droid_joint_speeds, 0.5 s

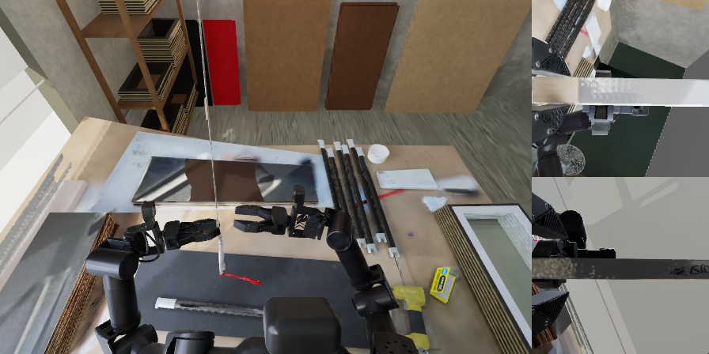R joints -48 -13 25 -109 -77 53 21, 397 173 465, -4 99 13, 92 9 -38, 61. L joints -16 44 36 -118 67 76 -65, 378 239 424, 25 -97 -1, -90 -23 38, 32. Camera -45 55 1185, 65 3 -76, 5 -100 0

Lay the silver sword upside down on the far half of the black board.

[0.00, 0.00, 0.00, 0.00, 0.00, 0.00, 0.00, 0.40, 0.01, 0.00, 0.01, 0.00, 0.02, 0.00, 0.02, 1.00]
